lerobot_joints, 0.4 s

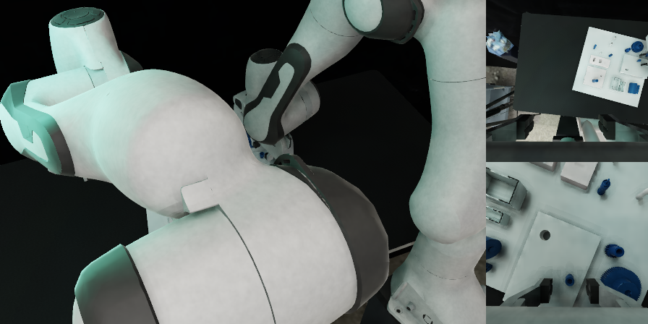R joints 8 27 4 -135 -6 162 -36, 492 -138 50, 0 0 -100, 99 13 0, 41. L joints 1 -39 -1 -158 0 120 45, 332 249 330, 2 1 -100, 0 -100 -1, 78. Camera -301 328 961, 61 -32 -72, -46 -89 0
{"right_j1.pos": 7.7, "right_j2.pos": 27.1, "right_j3.pos": 4.1, "right_j4.pos": -134.7, "right_j5.pos": -5.6, "right_j6.pos": 161.7, "right_j7.pos": -35.6, "right_grip.pos": 53, "left_j1.pos": 0.6, "left_j2.pos": -39.2, "left_j3.pos": -0.9, "left_j4.pos": -157.9, "left_j5.pos": 0.0, "left_j6.pos": 119.7, "left_j7.pos": 45.0, "left_grip.pos": 100}

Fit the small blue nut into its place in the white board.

{"right_j1.pos": 8.0, "right_j2.pos": 29.0, "right_j3.pos": 3.8, "right_j4.pos": -133.6, "right_j5.pos": -5.8, "right_j6.pos": 162.5, "right_j7.pos": -35.5, "right_grip.pos": 55, "left_j1.pos": 0.6, "left_j2.pos": -39.2, "left_j3.pos": -0.9, "left_j4.pos": -157.9, "left_j5.pos": 0.0, "left_j6.pos": 119.7, "left_j7.pos": 45.0, "left_grip.pos": 100}
